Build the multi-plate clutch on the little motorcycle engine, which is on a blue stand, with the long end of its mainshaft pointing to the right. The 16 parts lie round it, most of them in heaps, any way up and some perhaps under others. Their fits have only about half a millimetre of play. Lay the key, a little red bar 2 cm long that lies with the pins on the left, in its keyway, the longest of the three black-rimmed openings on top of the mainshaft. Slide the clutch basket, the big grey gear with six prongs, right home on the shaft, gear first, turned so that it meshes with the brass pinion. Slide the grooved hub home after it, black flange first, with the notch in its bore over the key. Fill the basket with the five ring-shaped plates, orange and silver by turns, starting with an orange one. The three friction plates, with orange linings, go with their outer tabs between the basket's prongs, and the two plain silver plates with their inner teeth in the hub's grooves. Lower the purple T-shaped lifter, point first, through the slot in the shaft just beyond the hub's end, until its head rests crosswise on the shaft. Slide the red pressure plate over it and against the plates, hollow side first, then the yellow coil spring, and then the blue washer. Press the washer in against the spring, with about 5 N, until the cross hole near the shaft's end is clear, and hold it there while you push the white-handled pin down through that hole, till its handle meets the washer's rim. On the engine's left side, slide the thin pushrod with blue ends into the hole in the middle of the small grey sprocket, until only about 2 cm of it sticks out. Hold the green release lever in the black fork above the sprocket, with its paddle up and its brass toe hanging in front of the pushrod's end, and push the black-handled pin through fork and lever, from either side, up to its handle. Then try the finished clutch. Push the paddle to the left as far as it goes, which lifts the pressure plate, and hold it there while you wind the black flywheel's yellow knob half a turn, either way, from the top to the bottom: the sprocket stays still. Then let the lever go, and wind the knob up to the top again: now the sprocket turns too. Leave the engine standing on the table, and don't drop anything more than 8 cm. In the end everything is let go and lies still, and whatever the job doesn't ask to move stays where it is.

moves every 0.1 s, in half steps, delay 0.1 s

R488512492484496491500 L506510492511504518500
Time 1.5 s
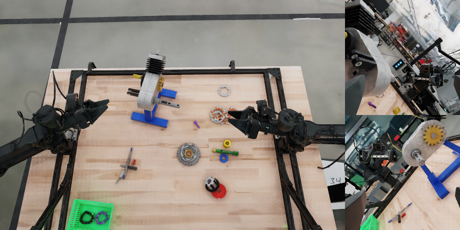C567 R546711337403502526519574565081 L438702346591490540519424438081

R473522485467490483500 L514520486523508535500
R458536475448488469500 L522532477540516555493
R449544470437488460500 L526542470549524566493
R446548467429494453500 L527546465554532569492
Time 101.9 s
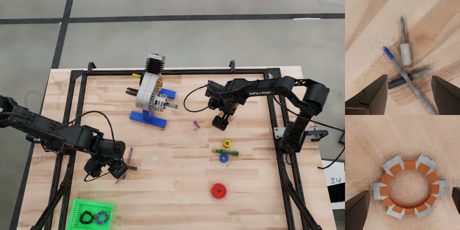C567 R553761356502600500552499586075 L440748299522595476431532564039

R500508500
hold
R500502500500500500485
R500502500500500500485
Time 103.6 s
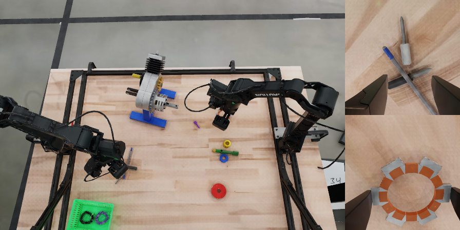C567 R548753355489599506549500587070 L440748299522595476431532564039

R401432492542486580490
R397432491542484586490
R398430490540484586490
R400430488537486589490
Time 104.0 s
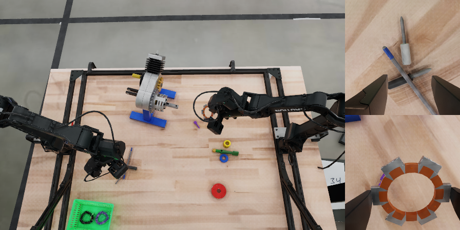C567 R529740354439574528541499591070 L440748299522595476431532564039

R401426487534486589490
R405430488530486586490
R410434492526488580490
R416458503517492551490
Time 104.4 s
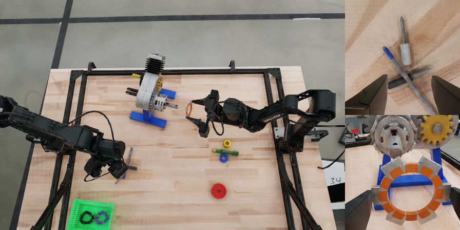C567 R509728352407519532532500595070 L440748299522595476431532564039

R419478512507496522490
R430496517
R442496516
R469494508
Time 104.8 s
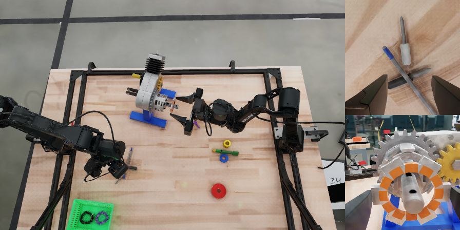C567 R494725354405502530530500595070 L440748299522595476431532564039

R490498502
hold
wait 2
R496498502
R490496499500498503490
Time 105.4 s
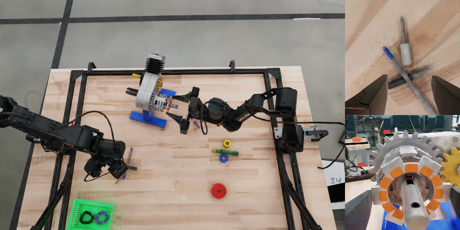C567 R492724355405502530530500595070 L440748299522595476431532564039

R492498504
R492498504
R492498504
R493496502
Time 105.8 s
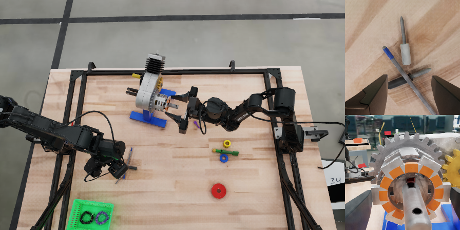C567 R490724355404501529529500596070 L440748299522595476431532564039

R495498503
R494498500
R496500502
R496498502
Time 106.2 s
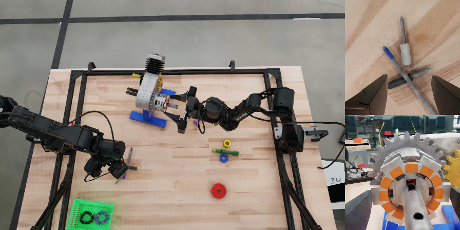C567 R489724356404501529529500596070 L440748299522595476431532564039

R495498503
R495498503
R493498502
R492498501
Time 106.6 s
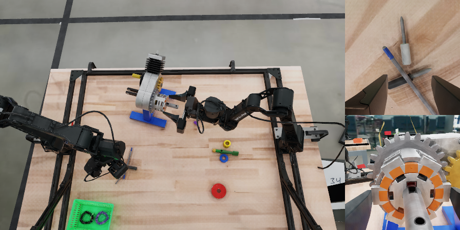C567 R488724356404501529529500596070 L440748299522595476431532564039

R490498502
R493498502
hold
hold
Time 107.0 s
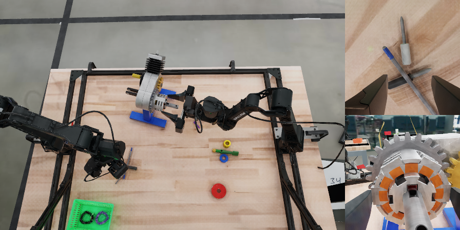C567 R487724356404501529529500596070 L440748299522595476431532564039

hold
hold
R500498500502500501514
R500498500502500501509
R500498500500500500506
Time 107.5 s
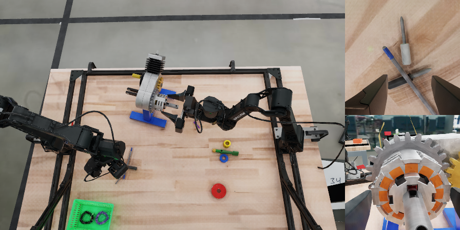C567 R487724356404501529529500596074 L440748299522595476431532564039

hold
hold
hold
R521504494497500497500
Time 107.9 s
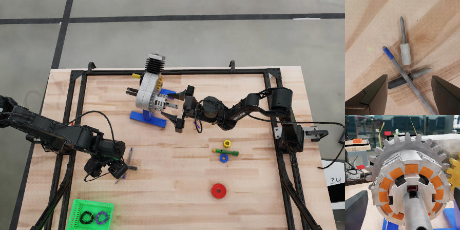C567 R487724356404501529529500596078 L440748299522595476431532564039

R540510487492502494500
R551530483474506475492
R553544484457510461492
R561560484446520446487
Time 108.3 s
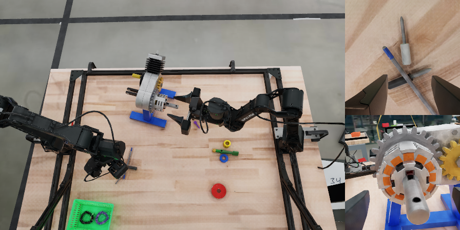C567 R495727354406514531532507594073 L440748299522595476431532564039

R568566479444528439491
R575568477449538436485
R578568477455542436489
R576566478469544437485
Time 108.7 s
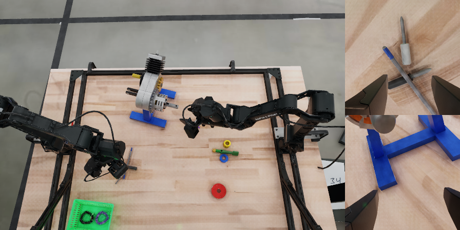C567 R509740350430562535558520579056 L440748299522595476431532564039

R576562478478544439491
R558546484489534454491
R542530488496524468495
R520514496500512484500
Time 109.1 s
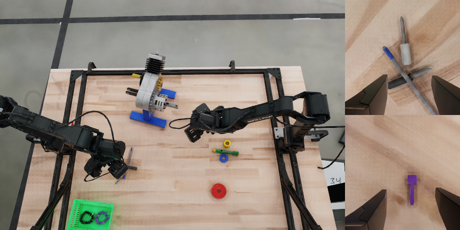C567 R522750346469586539581503558042 L440748299522595476431532564039

R506504500501504496500
hold
hold
hold
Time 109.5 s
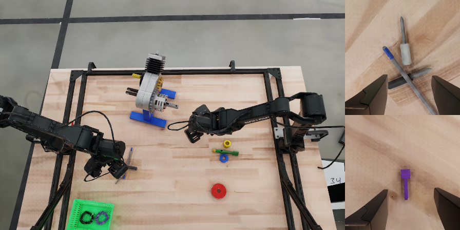C567 R524751345473587541583500555041 L440748299522595476431532564039

hold
R492522509500502500482
R482542519500502500482
R480548520500502500487
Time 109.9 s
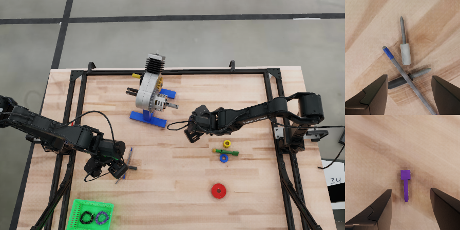C567 R523754347474587541584499555029 L440748299522595476431532564039

R483540520
R490526512
R492516509
R499508504
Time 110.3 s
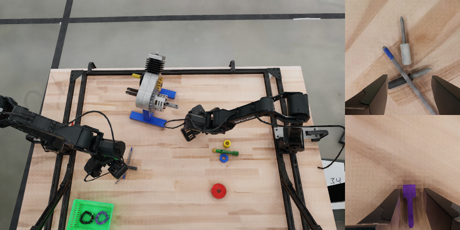C567 R520761350474587541584499554021 L440748299522595476431532564039

hold
R500500500500500500485
R498500499500498500485
R500502497500498500492
